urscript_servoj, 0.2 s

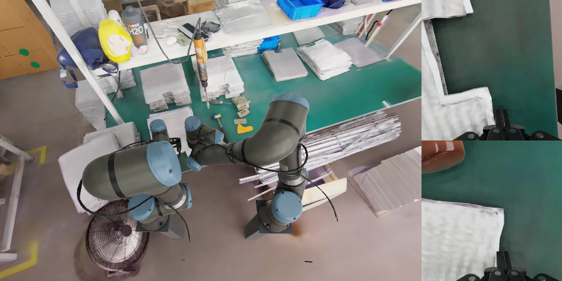R joints -27 -112 -116 -41 91 125, 353 109 20, 0 0 -100, -88 -47 0, 0. L joints -73 -85 -146 -48 92 94, 290 261 18, -17 -4 -98, -96 -21 18, 0. Camera -192 -1 1055, 52 2 -85, 1 -100 -1
servoj([-0.4658, -1.9548, -2.0178, -0.7140, 1.5806, 2.1868]) # right
rq_move(255) # right
servoj([-1.2824, -1.4850, -2.5480, -0.8377, 1.6071, 1.6458]) # left
rq_move(255) # left

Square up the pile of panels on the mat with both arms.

servoj([-0.4779, -1.9715, -1.9899, -0.7255, 1.5808, 2.1733]) # right
servoj([-1.2764, -1.5094, -2.5219, -0.8365, 1.6094, 1.6528]) # left
